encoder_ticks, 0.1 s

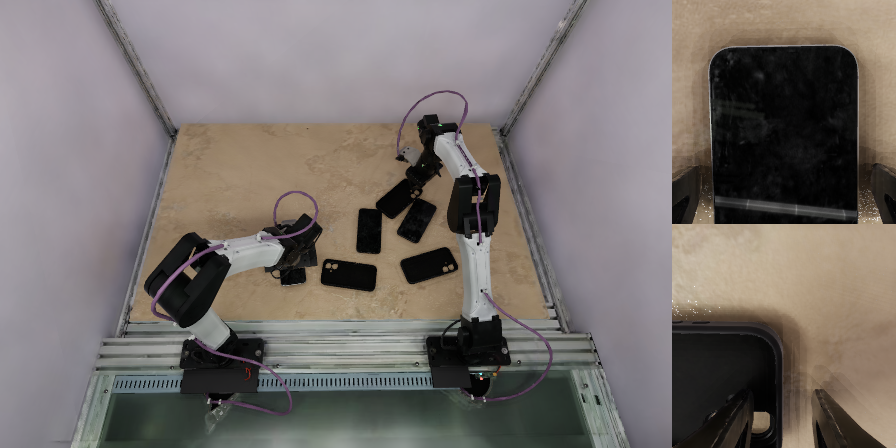R joints 6 147 132 -69 -5 -37, 512 -237 17, 8 9 -99, 68 -73 -1, 29. L joints -41 93 45 -28 -16 -46, 257 148 15, 35 6 -93, 14 -99 -1, 88. Camera -172 34 970, 49 -1 -87, -1 -100 1
2118,3720,3547,1258,1993,1626,29,1583,3105,2557,1728,1868,1521,88

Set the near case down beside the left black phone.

2120,3720,3547,1259,1995,1630,30,1584,3105,2561,1729,1863,1521,88
